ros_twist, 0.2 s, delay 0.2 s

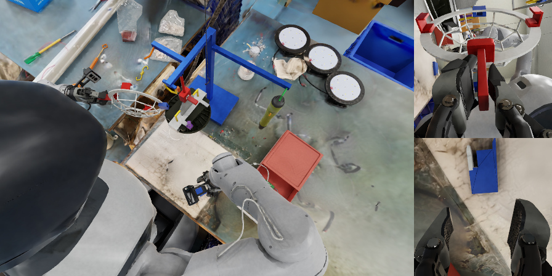R 242 -172 92, -31 15 -94, 50 87 -3, 60. L 288 362 249, 47 -88 10, -12 5 99, 10. Camera 190 -218 992, 25 18 -95, 58 -81 0

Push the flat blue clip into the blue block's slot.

right_twist: {linear: {x: 0.005, y: 0.000, z: -0.004}, angular: {x: -0.05, y: -0.06, z: 0.05}}
right_gripper: {position: 0.061}
left_twist: {linear: {x: 0.000, y: 0.000, z: 0.000}, angular: {x: 0.00, y: 0.00, z: 0.00}}
left_gripper: {position: 0.000}
